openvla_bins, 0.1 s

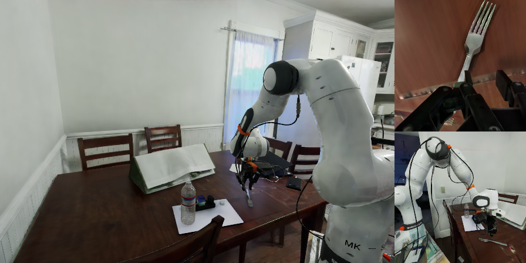R 275 314 1058, 0 97 24, -98 4 -17, 36. Camera 589, 2 -98 -21

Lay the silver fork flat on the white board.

132 129 132 128 138 130 105
